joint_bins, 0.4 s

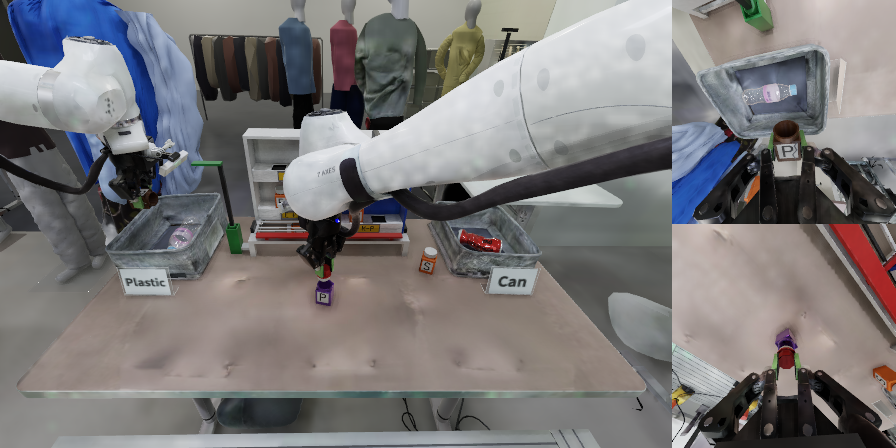R joints 59 16 -16 -106 6 122 -3, 444 23 105, 0 0 -100, 72 -69 0, 27. L joints -38 0 42 -114 8 123 97, 591 479 200, 15 13 -98, -99 9 -13, 39. Camera -58 15 561, 83 -3 -55, -2 -100 2

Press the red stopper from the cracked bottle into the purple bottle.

128 128 128 128 128 128 128 0 156 191 127 189 74 94 156 0
